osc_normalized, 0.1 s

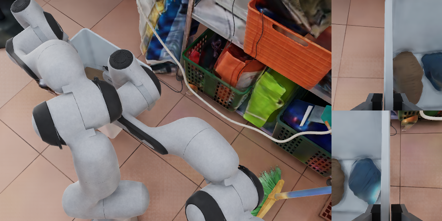R 324 441 326, 12 9 -99, 4 -100 -9, 9. L 311 775 325, 20 -8 -98, 3 -100 9, 10. Camera -110 -65 1457, 36 29 -88, 62 -78 0

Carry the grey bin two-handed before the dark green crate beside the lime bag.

[0.000, -0.010, 0.000, 0.000, 0.000, 0.000, 0.99, 0.000, 0.000, 0.000, 0.000, 0.000, 0.000, 1.00]
